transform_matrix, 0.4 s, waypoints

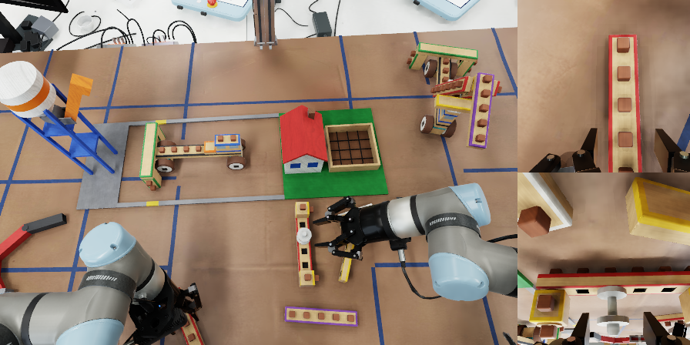R 374 -117 70, 0 79 -61, -100 0 0, 47. L 191 188 32, -37 -20 -91, -47 88 -1, 52. Camera 192 -19 828, 41 5 -91, 0 -100 -5
right matrix: 0.000 -1.000 -0.005 0.374 -0.612 -0.004 0.791 -0.117 -0.791 0.003 -0.612 0.070; gripper: 0.047
left matrix: -0.803 -0.468 -0.368 0.191 -0.423 0.884 -0.201 0.188 0.420 -0.006 -0.908 0.032; gripper: 0.052

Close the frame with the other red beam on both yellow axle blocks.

right matrix: 0.002 -1.000 -0.002 0.376 -0.614 -0.003 0.789 -0.119 -0.789 0.000 -0.614 0.072; gripper: 0.048
left matrix: -0.802 -0.469 -0.369 0.185 -0.423 0.883 -0.202 0.184 0.421 -0.006 -0.907 0.019
